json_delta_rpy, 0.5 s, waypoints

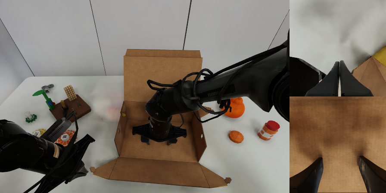R 301 -57 15, 17 -2 -98, -9 -100 0, 59. L 188 162 56, 19 -20 -96, 74 -61 27, 0. Camera 15 -16 491, 73 1 -68, -1 -100 -2

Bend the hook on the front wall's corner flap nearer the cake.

{"right": {"position": {"x": -13.0, "y": -12.6, "z": -23.7}, "rotation": {"roll": -2.8, "pitch": 3.6, "yaw": -0.6}, "grip": 0.60}, "left": {"position": {"x": 9.2, "y": -22.4, "z": 7.4}, "rotation": {"roll": -0.7, "pitch": 0.7, "yaw": -1.0}}}
